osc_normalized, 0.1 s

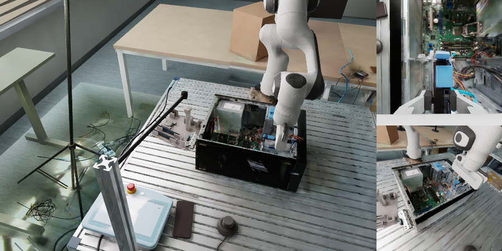R 474 425 189, 1 0 -100, -79 -61 -1, 23. Camera 1258 901 988, -44 -62 -65, -82 58 0

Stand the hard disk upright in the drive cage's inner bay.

[0.000, 0.000, -0.015, 0.000, 0.000, 0.000, 1.00]
